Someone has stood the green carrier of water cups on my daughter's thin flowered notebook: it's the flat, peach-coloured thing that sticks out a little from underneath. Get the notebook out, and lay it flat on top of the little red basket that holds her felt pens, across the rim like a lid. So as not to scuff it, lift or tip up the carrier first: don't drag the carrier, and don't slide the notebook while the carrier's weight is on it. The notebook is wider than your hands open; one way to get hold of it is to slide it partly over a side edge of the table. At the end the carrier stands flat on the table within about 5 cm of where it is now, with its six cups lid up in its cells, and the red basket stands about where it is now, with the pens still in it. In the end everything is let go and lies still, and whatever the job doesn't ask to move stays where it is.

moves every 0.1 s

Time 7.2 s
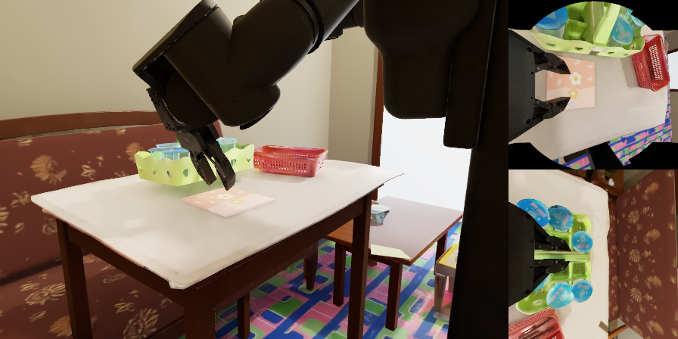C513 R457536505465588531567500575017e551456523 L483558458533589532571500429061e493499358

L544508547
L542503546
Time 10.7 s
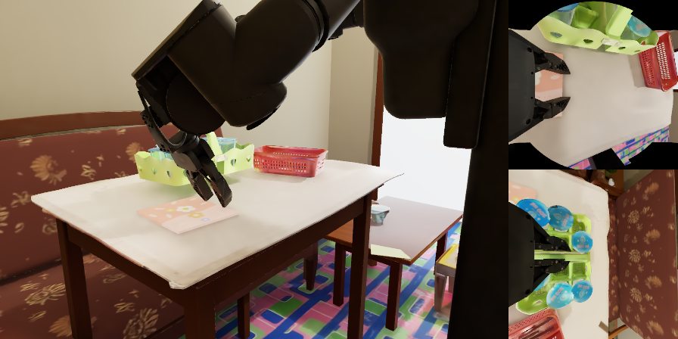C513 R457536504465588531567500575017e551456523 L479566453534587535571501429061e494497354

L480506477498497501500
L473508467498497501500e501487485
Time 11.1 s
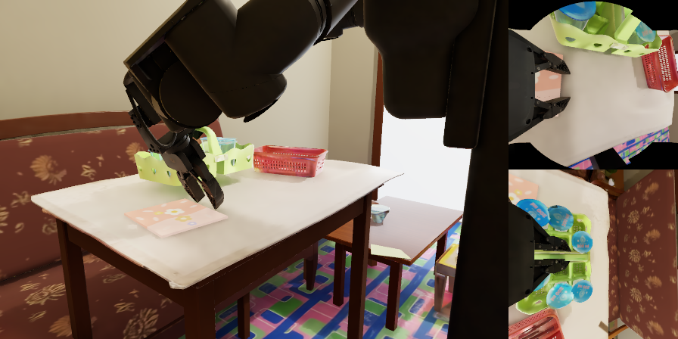C513 R457536504465588531567500575017e551456523 L474566447534587536571501430061e494495351

L466509459497497501500e500485486
L471510469497496502500
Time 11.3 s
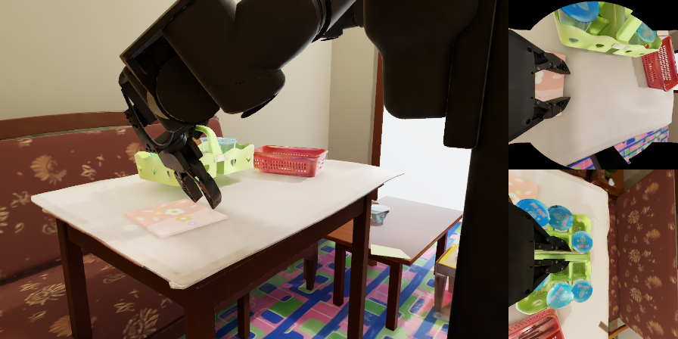C513 R457536504465588531567500575017e551456523 L473566446534587536571501430061e494494350

L460515453497496501500e502487486
L459509455496495502500e501488489
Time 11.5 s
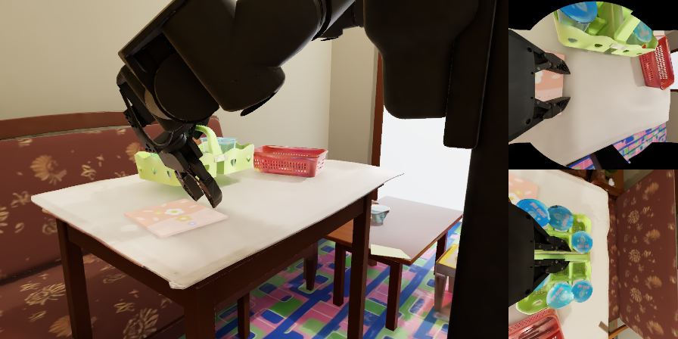C513 R457536504465588531567500575017e551456523 L472565445535586537570502429061e494493349

L450517444495495502500e501486486
L466511464495494502500
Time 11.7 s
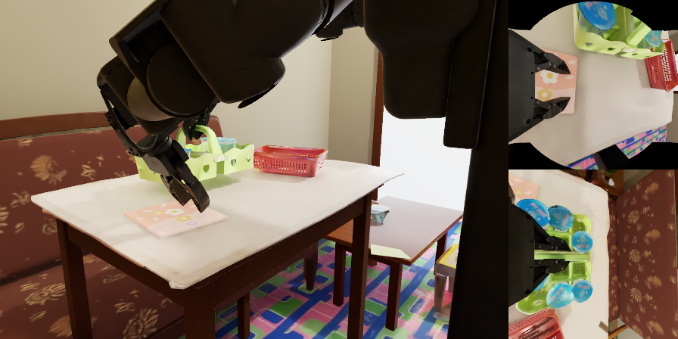C513 R457536504465588531567500575017e551456523 L467566440535586537572501430061e494491348

L466517459495496503500e501492493
L466511461495496503500e500492493
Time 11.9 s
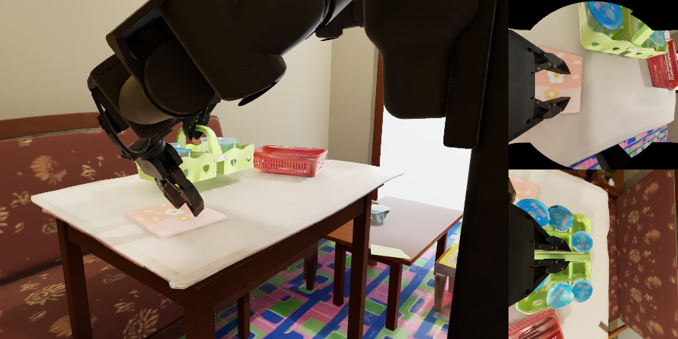C513 R457536504465588531567500575017e551456523 L467565440535586538571502429061e494490347

L468509463495495502500
L453519445493494503500e499488491
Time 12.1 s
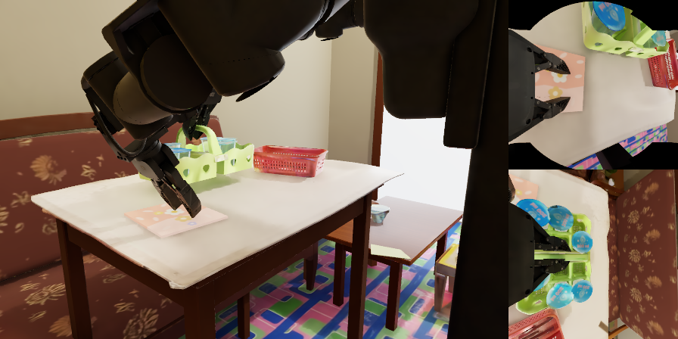C513 R457536504465588531567500575017e551456523 L461566434534586537572502431061e493489346

L469511465495495502500
L491509484497498501500
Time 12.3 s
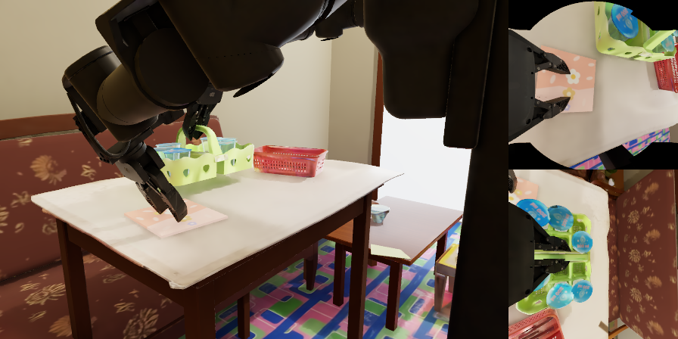C513 R457536504465588531567500575017e551456523 L458566431533587538573502432061e493488346

L490507483496498501500
L489505482496498501500
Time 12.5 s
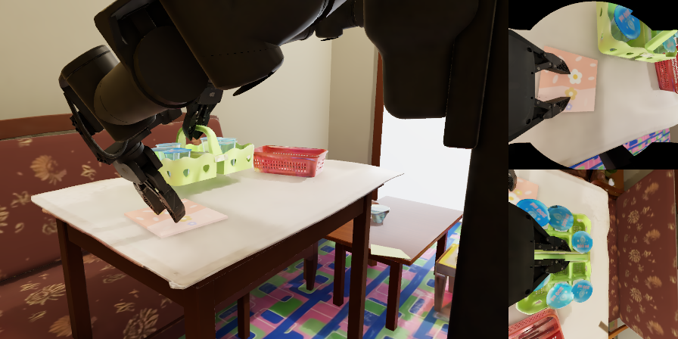C513 R457536504465588531567500575017e551456523 L457566429532587537573502432061e493487345

L491504483496498501500
L493504486497498501500
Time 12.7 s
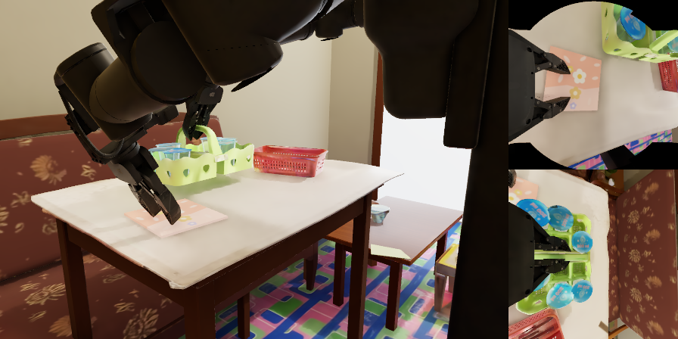C513 R457536504465588531567500575017e551456523 L455566427532588536574501433061e493486345

L495504491
L496505492
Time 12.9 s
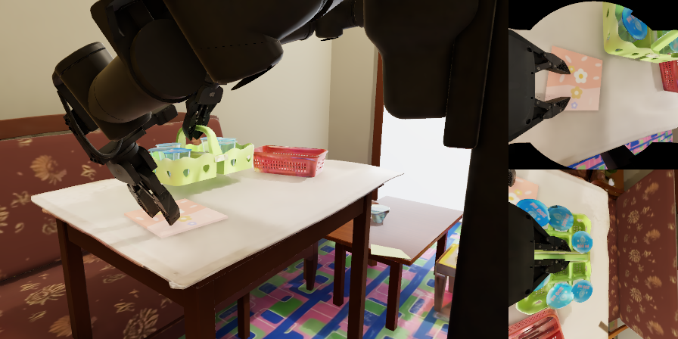C513 R457536504465588531567500575017e551456523 L455566426532588536574501433061e493486344

L495505491
L495505492
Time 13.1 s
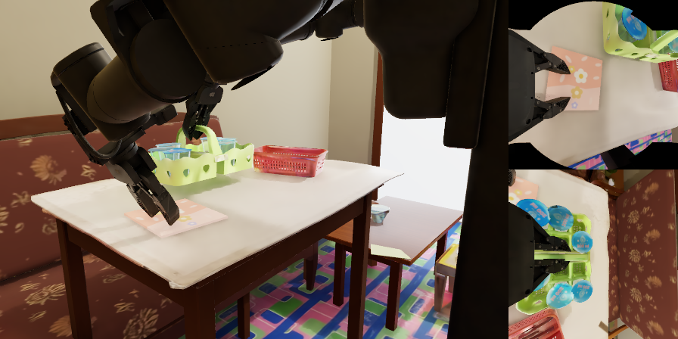C513 R457536504465588531567500575017e551456523 L455566426532588537574501433061e493486344

L495504492
L496503492
